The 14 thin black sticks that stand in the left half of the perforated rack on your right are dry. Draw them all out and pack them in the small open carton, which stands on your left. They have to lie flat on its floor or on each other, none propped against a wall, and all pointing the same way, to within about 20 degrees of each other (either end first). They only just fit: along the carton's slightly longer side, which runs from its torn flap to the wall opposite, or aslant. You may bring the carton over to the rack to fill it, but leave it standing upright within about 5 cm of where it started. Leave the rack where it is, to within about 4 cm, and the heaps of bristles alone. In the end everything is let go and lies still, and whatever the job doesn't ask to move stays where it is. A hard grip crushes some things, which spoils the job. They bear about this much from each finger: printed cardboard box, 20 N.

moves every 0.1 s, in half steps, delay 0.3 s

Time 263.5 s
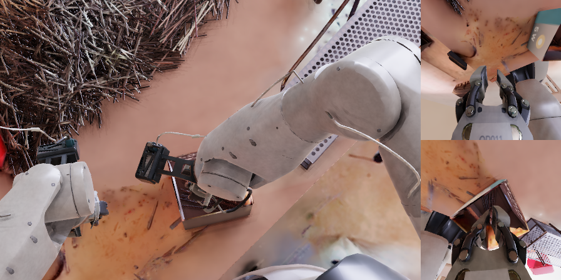C576 R492827307475596507529500596002e548698311 L447802285500600500597500523020e417713217

R495554502503500508498e473538488
R500554500503500506498
R502556501503500508498
R504536500500500504514
R510514503502498496510
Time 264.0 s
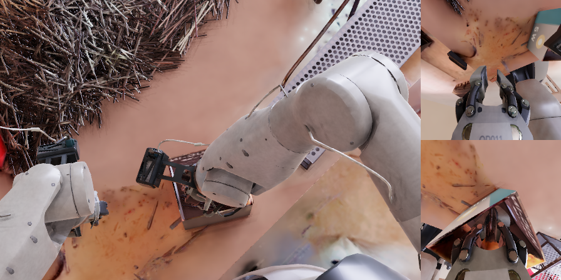C576 R489839309466593510528500596003e544707310 L447802285500600500597500523020e417713217

R504502505501500498507
hold
hold
hold
R502458501
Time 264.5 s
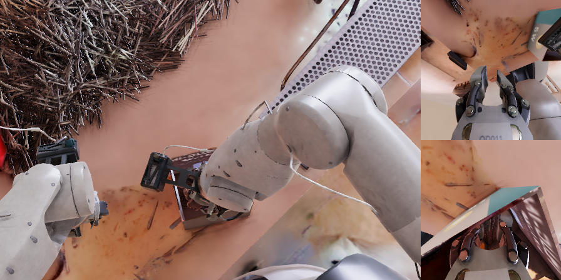C576 R489843308464593510529501596012e539708307 L447802285500600500597500523020e417713217

R505416498
R506390497501500503500
R511388497
R514388496503500504506
R514386496503500506506
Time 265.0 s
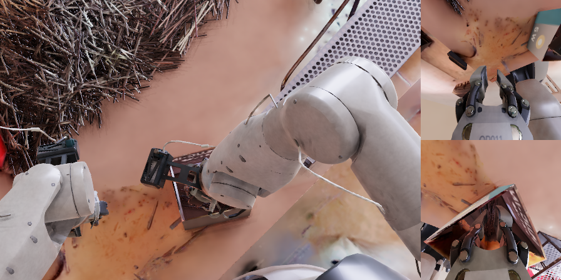C576 R490830308464593510528500596012e542698306 L447802285500600500597500523020e417713217

R509430496e543446500
R501476498e523486508
R501500494
R501502494
R502500496
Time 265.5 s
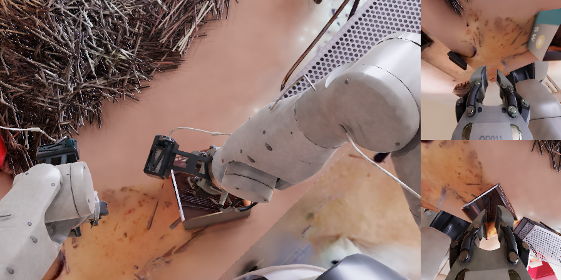C576 R493810308461591512528499596018e550680305 L447802285500600500597500523020e417713217

R502500496
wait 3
R527494512501498507500
R553488523503498515500
R571488533504502518500
R547494518503502511500
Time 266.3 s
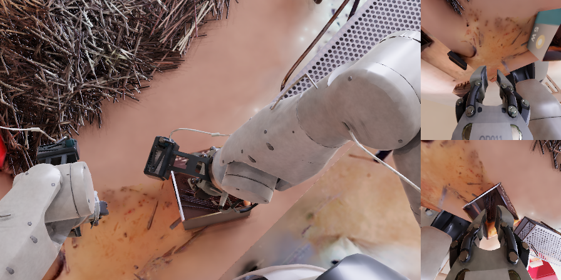C576 R494809308458590511527500596018e553680307 L447802285500600500597500523020e417713217

R549496519504500509500
R557492525505498516500
R574494532504502518500e574506527
R549498519502502510500e552506521
R548500521502502510500
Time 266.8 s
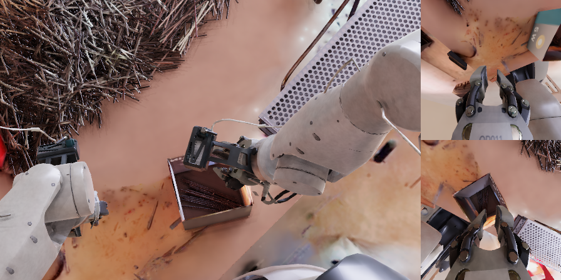C576 R507807314445582515525500597018e564679311 L447802285500600500597500523020e417713217

R556496527505498516500
R576502531505502516500
R551502520502502510500e545512513
R552504518500502509500e548514512
R559500526503500515500
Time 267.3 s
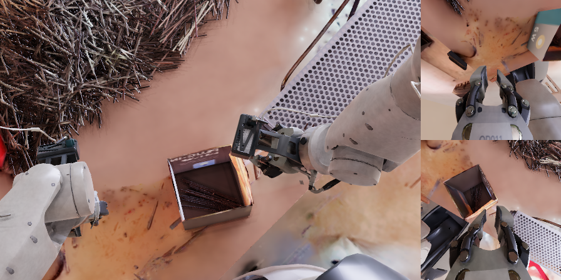C576 R520805320433573517524499597018e577681316 L447802285500600500597500523020e417713217

R574502535505502516500
R550504522503502508500
R551506524503502508500e545520505
R556498527504498518500e561528505
R576504535504502518500
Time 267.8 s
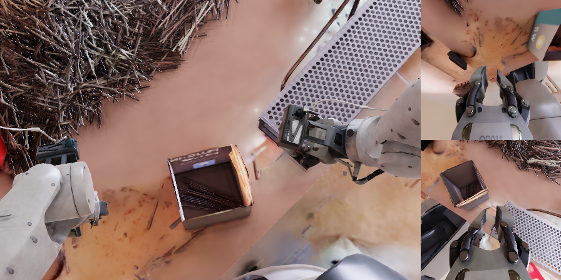C576 R534805325426565518524500597018e589686318 L447802285500600500597500523020e417713217

R551506524504502509500
R549510523504502509500
R552508525503500515500
R562516528502500513500
R543512521503500508500e543532495
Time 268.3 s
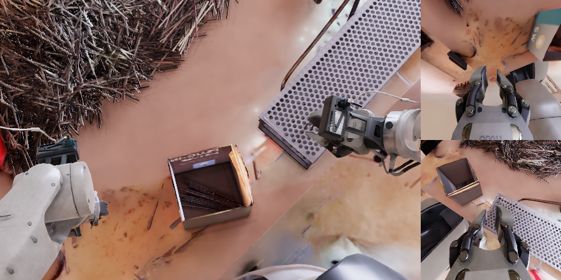C576 R545804330417553519522500598018e600692319 L447802285500600500597500523020e417713217

R522524514e536532496
R504528509
R497526505501500503500
R498524504
R500520504
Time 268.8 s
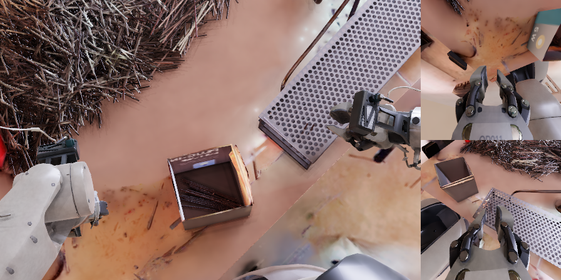C576 R553809334414547519522500598018e608700319 L447802285500600500597500523020e417713217

R498516504e523518494
R500514504e530518491
R499512506
R500514504
R501510503
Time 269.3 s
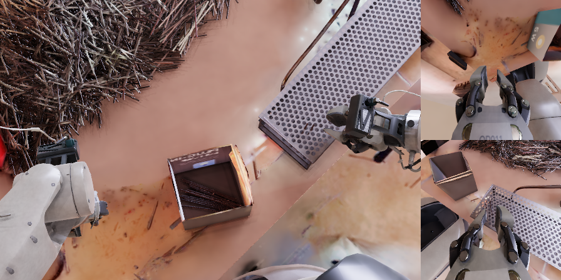C576 R553814334413546519522500598018e611706319 L447802285500600500597500523020e417713217

R501504503e514508494
Re514504494
R500498504
hold
hold
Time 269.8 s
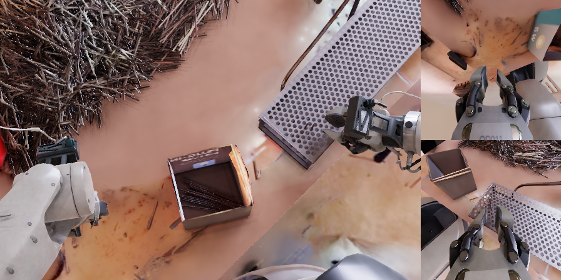C576 R553816334413546519522500598018e613708318 L447802285500600500597500523020e417713217

hold
R481512506
R463522510
R461524506
R466522505e496528503
R481514501500500500482e505518498
R495504502501500503482
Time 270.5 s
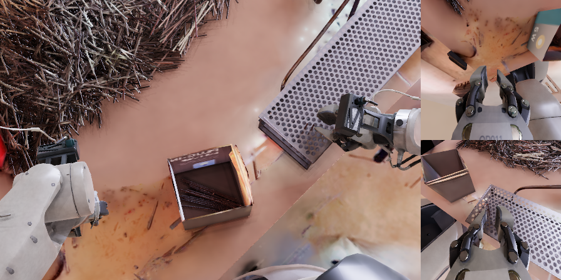C576 R548819336413546520522500598018e612711319 L447802285500600500597500523020e417713217

R502502501500500500492
hold
hold
R501502498
R501476498
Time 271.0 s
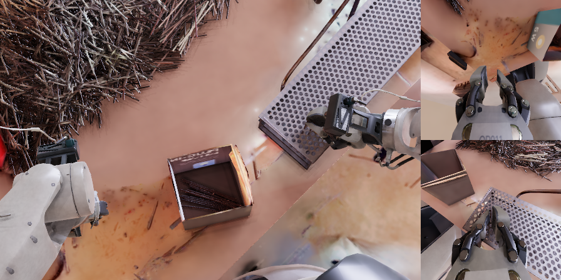C576 R545821337413545519522500598002e612713319 L447802285500600500597500523020e417713217

R501450498
R498416499
R499398502e540412467
R487392495500500496498e528400463
R475394491499502493498
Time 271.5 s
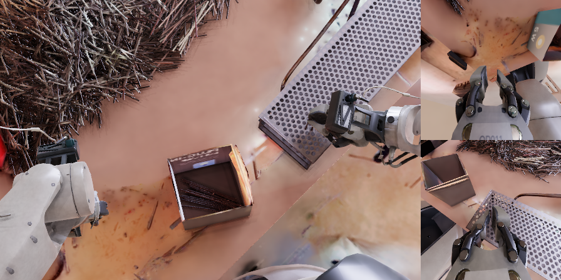C576 R545812336414546519522500598002e614704317 L447802285500600500597500523020e417713217

R453430478498500483498
R442472469496500473498
R446486469495500479498
R444492468495498479498e474476498
R439500466493500474498e465480502
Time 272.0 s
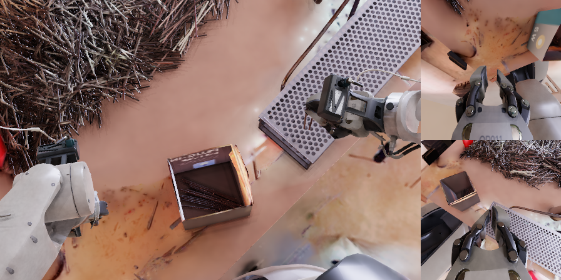C576 R539795333422559520524500597002e614684311 L447802285500600500597500523020e417713217

R442494469496498482498
R442498468494498481498
R439504466492500473498
R442498468495496479498
R442500468495498479498
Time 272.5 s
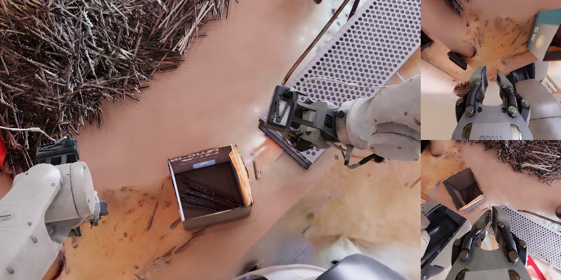C576 R527795327436575518527500596002e603677312 L447802285500600500597500523020e417713217

R440504468493502474498e433500508
R442498472496498482498e445502505
R441500474497498485498
R439504470495500479498
R432502466494498481498
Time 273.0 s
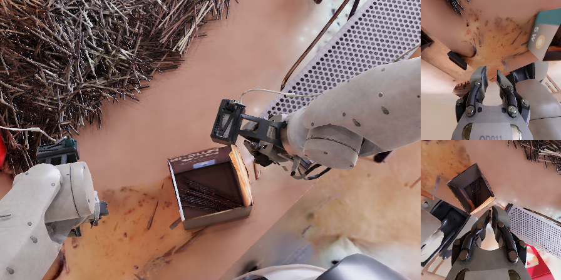C576 R513796319454588513528501596002e587675313 L447802285500600500597500523020e417713217

R454500480498498490498
R463502485500498496498
R465504484498500495498e471516503
R464504483e473516504
R469502486499500497498
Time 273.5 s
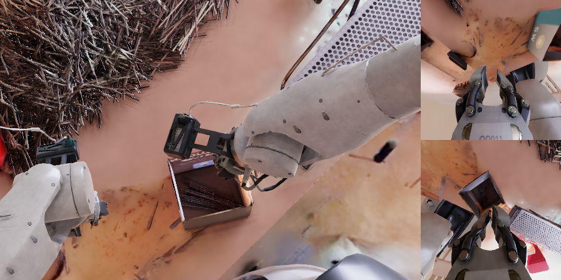C576 R502797313467594510528500596002e572676312 L447802285500600500597500523020e417713217

R477502488
R480500492499500497498
R484502492
R483502493
R485502494499500497498
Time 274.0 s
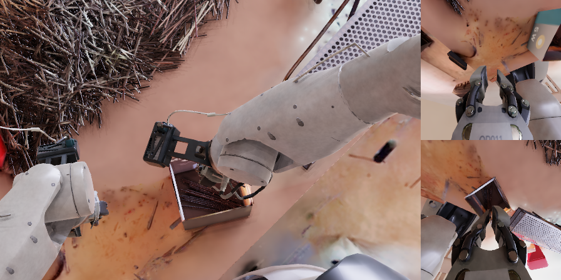C576 R496798309471595508528500596002e566679312 L447802285500600500597500523020e417713217

R485500494
R487498495
R495500497
hold
hold
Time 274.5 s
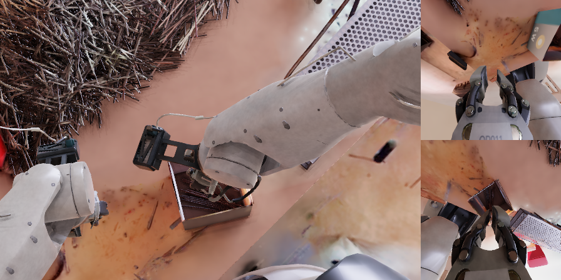C576 R493799308472596508528500596002e563680312 L447802285500600500597500523020e417713217

hold
R497530501
R498560499499500497498
R504564497
R502564501
R501570503
R504566500499500497498
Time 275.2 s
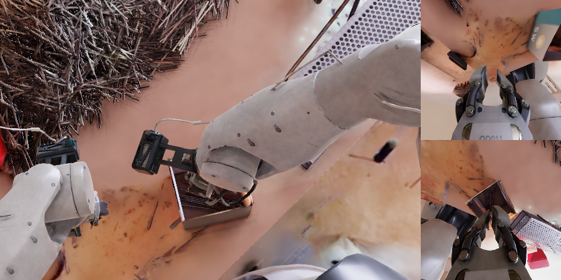C576 R492807307473596507528501596002e559686313 L447802285500600500597500523020e417713217

R503566499
R500570500499500497498
R503562499e466538491
R497556501501500503498e469534490
R493556505503498506498
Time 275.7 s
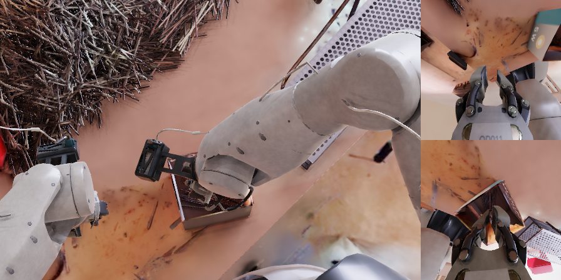C576 R492824308474596507529500596002e553697314 L447802285500600500597500523020e417713217

R495556502503500508498
R497554501503500508498
R500554500503500508498e469532481
R499552502503500508498e429514449
R504532505503498504514
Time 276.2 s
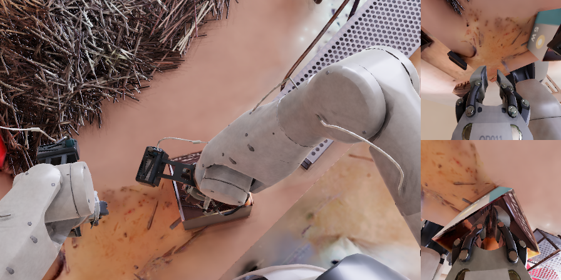C576 R489836308468594509528500596003e547707312 L447802285500600500597500523020e417713217

R509514505503496499510
R504504505503500499507
hold
hold
hold
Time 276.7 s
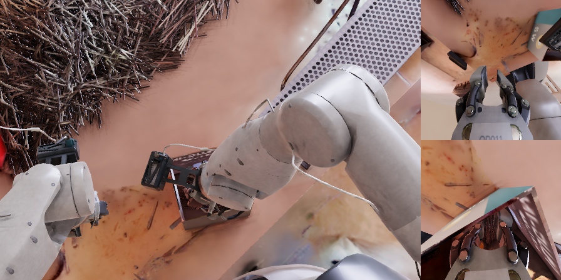C576 R489843309464593510528500596012e540709307 L447802285500600500597500523020e417713217

R503458499
R506416497
R505390498
R508388497501500503500
R511386497502500505506
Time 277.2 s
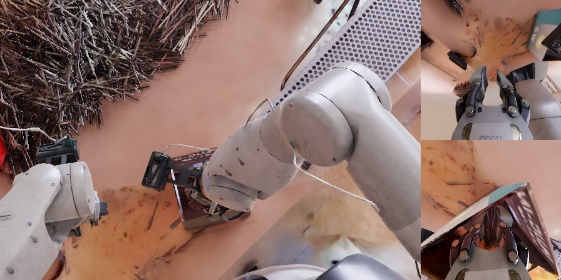C576 R490836308464593511528500596012e541703307 L447802285500600500597500523020e417713217

R513386498502500505506
R508432497e541446499
R500474500e522484505
R502498496
hold
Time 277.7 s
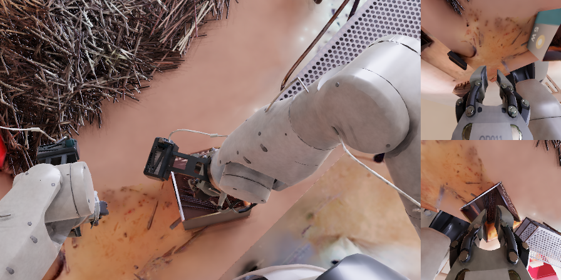C576 R493811308461591512528500596018e549682305 L447802285500600500597500523020e417713217

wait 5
R522480505
R543460509
R551452515
R559468517
R569484518
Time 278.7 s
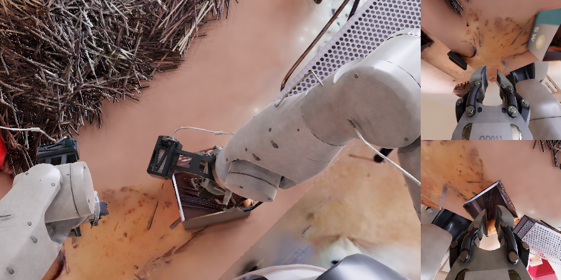C576 R497807308461592511528500596018e555678306 L447802285500600500597500523020e417713217

R575492517e557486512
R575494517e559488513 L527506512500500500508
R573496516 L552512525500500500508
R574496514 L569514532500502500505
R576496515 L566514533
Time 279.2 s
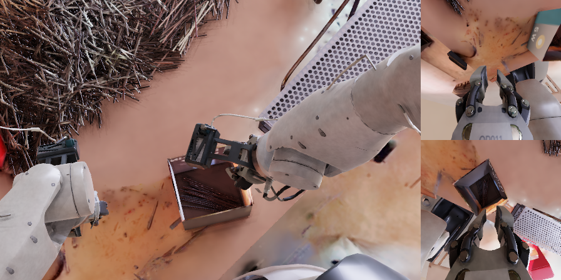C576 R513802312461592511527500596018e567670306 L449803286500600500597500523022e419714219

R575496517 L566514533
R575496517e556490500 L565516532
R575496517e559492499 L566516530
R573496516 L564514529
R563496513 L556512527
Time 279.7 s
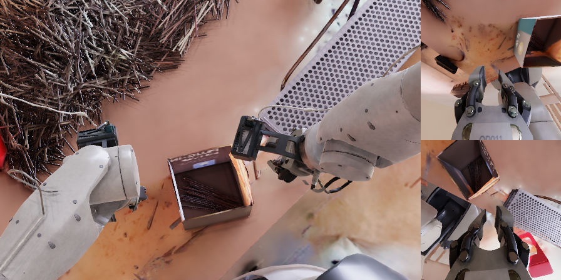C576 R531801315461591511527500596018e578667307 L465806294499600500597501522027e426718230

R548498512 L541508521
R524498506 L530512516
R507498504 L527514514
L524514510
L518512509
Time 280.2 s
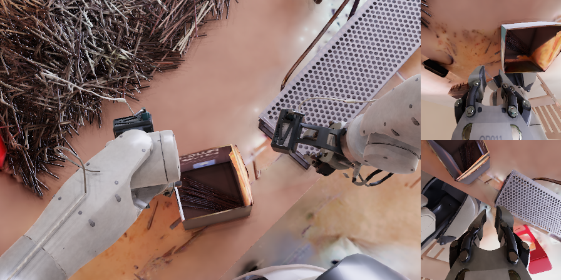C576 R545801318462592511528500596018e587665306 L478809300499600500598501522027e434722239

L514510507
L512510507
L511508506
L511508506
L511508506500502500500
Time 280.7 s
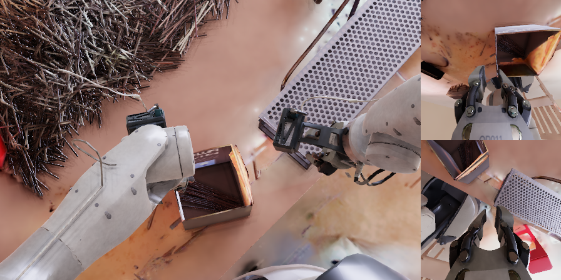C576 R545800318462592511528500596018e587665306 L482812302500600500598500522027e438724242

L507506504
L502504501
hold
hold
hold
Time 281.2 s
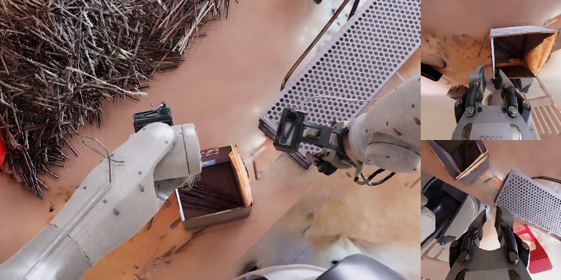C576 R545800318462592511528500596018e587665306 L484813303500600500598500521027e440726243

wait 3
L502530501
L504558505500496500500
L504572497
L502566496
L500548496
L499538497
L498534499
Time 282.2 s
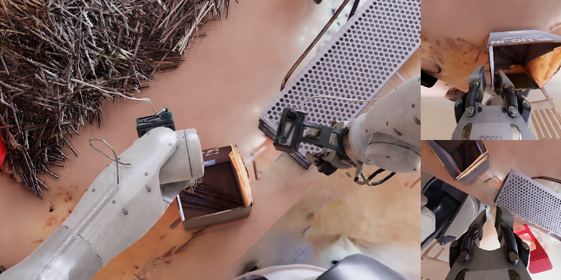C576 R545800318461592511528500596018e587665306 L485826303500600500597500523027e444732243

L499524497
L501510498500500500478
L500502500500500500478
L500500500500500500488
hold
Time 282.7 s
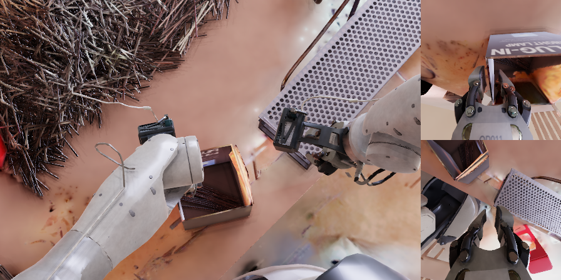C576 R545800318461592511528500596018e587665306 L485833303500600500597500523018e447736243

hold
hold
L500474500
L500448500
L500458504
L502482505
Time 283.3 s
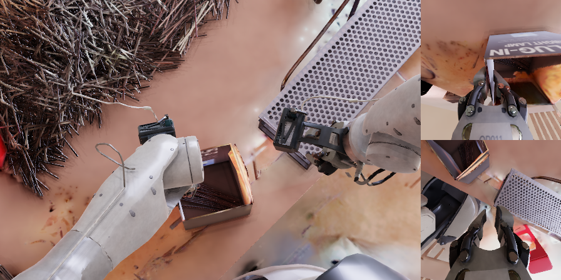C576 R545800318461592511528500596018e587665306 L485832302499600500597501523003e446735243

L500496500
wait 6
L473500486500496500500
L447500472500492500500
L432502466500490500500
L458502476500494500500
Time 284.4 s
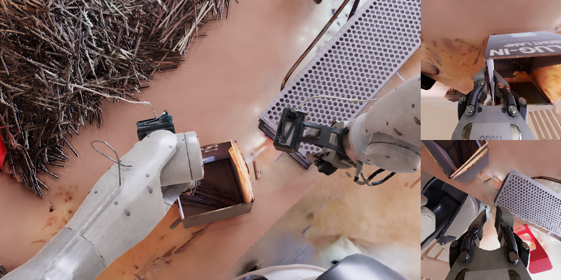C576 R545800318461592511528500596018e587665306 L483826302500600500597500524003e442732241

L461502475500492500500
L451500470500492500500
L433502465500490500500
L457502478500494500500
L460502477500492500500
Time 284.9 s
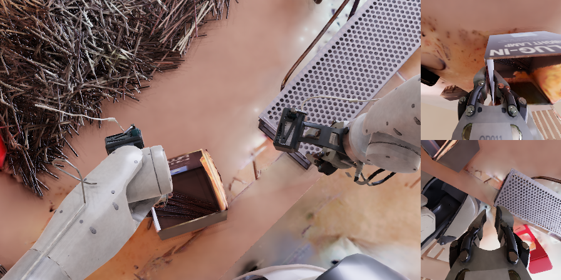C576 R545800318461592511528500596018e587665306 L469826295499600500595501531003e433731233

L450500471501492498500
L433502465500490500500
L458502476500492500500
L460502477500494500500e485506465
L448502470500492500500e480504456
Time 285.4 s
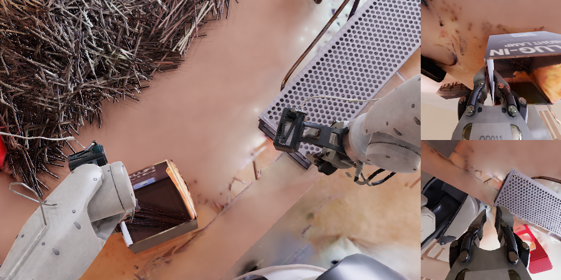C576 R545800318461592511528500596018e587665306 L455826288499600500592500539003e425730223

L434502463500488500500
L458502476500494500500
L459502479500494500500
L449502473501492498500
L431502464500488500500
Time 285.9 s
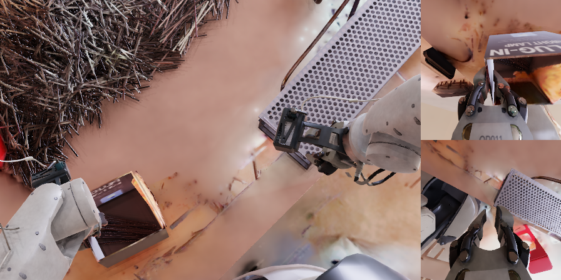C576 R545800318461592511528500596018e587665306 L442826281499600500589501545003e420729213

L457502475500492500500
L457510478500492500500
L449518473500492500500
L447518472499492502500
L474526484
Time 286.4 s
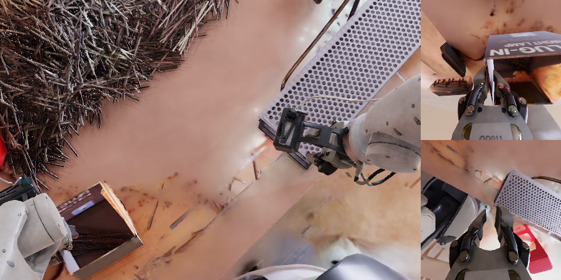C576 R545800318461592511528500596018e587665306 L431826275500600500586499551003e417727206

L495534497
L501526498498500499517
L501510498498500499517e505514498
L501504498500500500511e503510495
L503504499
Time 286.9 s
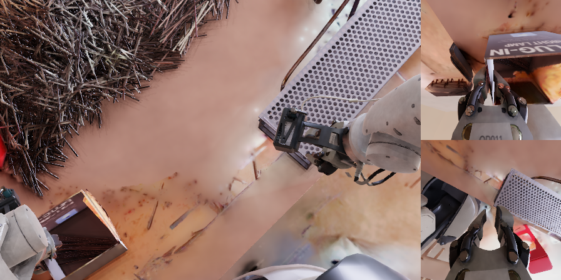C576 R545800318461592511528500596018e587665306 L424832272500600500584500554009e417728204

hold
hold
hold
L499462497
L498422499
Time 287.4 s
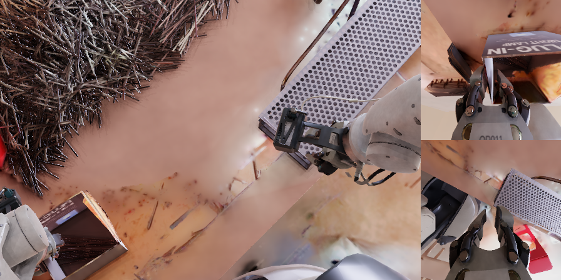C576 R545800318461592511528500596018e587665306 L425832272500600500584500554019e417728203

L498396508502500501508
L500392509502500501508
L498386508502502501522
L498380508504502502519
L498426508504500502511e493476483
L499474506
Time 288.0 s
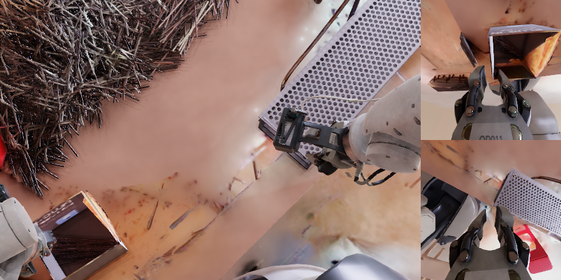C576 R545800318461592511528500596018e587665306 L425809270500600498584501554033e414720199

hold
hold
hold
hold
hold
